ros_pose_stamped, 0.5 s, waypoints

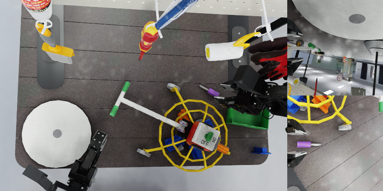R 549 -178 64, 20 36 -91, 88 -48 0, 35. L 423 174 67, 88 -43 -21, 26 6 96, 44. Camera 446 212 856, 12 -19 -98, -1 -98 19
right_pose: {position: {x: 0.5487, y: -0.1782, z: 0.0639}, orientation: {x: -0.841, y: -0.497, z: -0.183, w: 0.108}}
right_gripper: {position: 0.0354}
left_pose: {position: {x: 0.4229, y: 0.1738, z: 0.0671}, orientation: {x: 0.623, y: 0.467, z: 0.284, w: 0.560}}
left_gripper: {position: 0.0443}

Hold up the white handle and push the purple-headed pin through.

right_pose: {position: {x: 0.5507, y: -0.1803, z: 0.0379}, orientation: {x: -0.841, y: -0.500, z: -0.180, w: 0.107}}
right_gripper: {position: 0.0339}
left_pose: {position: {x: 0.4687, y: 0.1515, z: 0.0531}, orientation: {x: 0.620, y: 0.467, z: 0.288, w: 0.561}}
left_gripper: {position: 0.0437}
